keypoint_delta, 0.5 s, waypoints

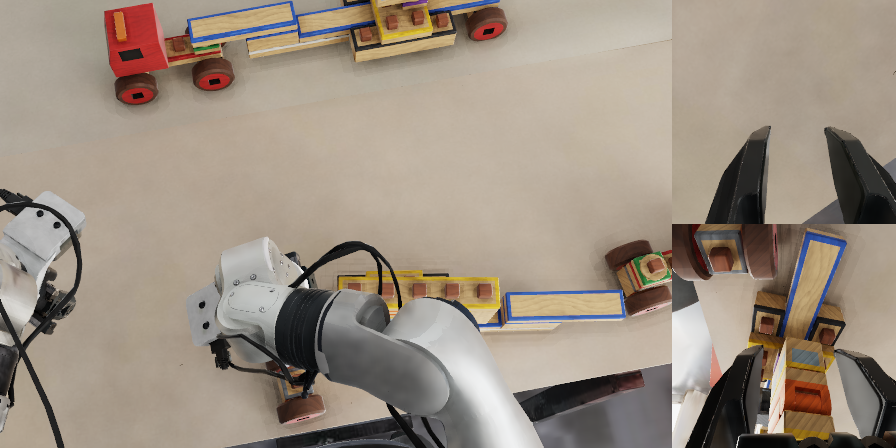R -27 814 176, 27 96 3, -24 4 97, 42. L -285 806 190, 9 99 14, 82 0 -57, 30. Camera 929, 0 95 32, 100 0 0

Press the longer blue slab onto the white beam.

R502552518497499495524495489 L500500500496500503503500498
